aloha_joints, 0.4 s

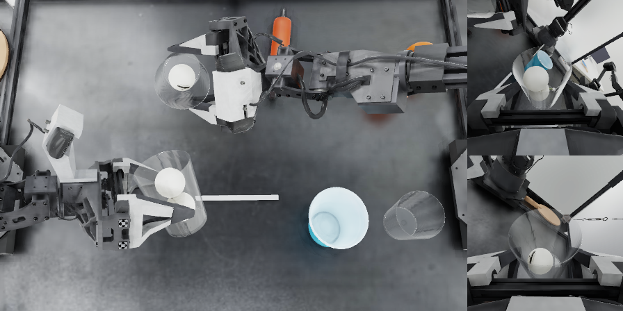R joints -16 11 23 -8 -11 -36, 144 81 195, 21 90 -39, 78 9 62, 67. L joints -18 -17 59 -46 -32 -13, -37 76 206, 9 -95 -29, -65 -28 70, 67. Camera -156 -1 809, 28 1 -96, -1 -100 -1
[-0.316, -0.304, 1.026, -0.801, -0.555, -0.225, 0.82, -0.273, 0.199, 0.398, -0.139, -0.199, -0.631, 0.83]

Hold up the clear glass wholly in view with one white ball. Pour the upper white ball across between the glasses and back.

[-0.417, -0.375, 1.160, -1.047, -0.638, 0.101, 0.79, -0.297, 0.287, 0.309, -0.024, -0.156, -0.544, 0.81]
